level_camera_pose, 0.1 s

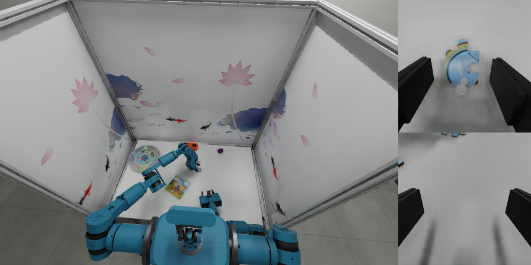R 80 1235 452, -13 63 77, 99 -1 17, 72. L 5 1250 671, 41 91 -9, -18 -2 -98, 51. Camera 1294, 1 76 65, 100 -1 0
R520809363487563577599499517072 L501812418541591491482498402051

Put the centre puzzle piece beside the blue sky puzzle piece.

L498813416540591494489498401044
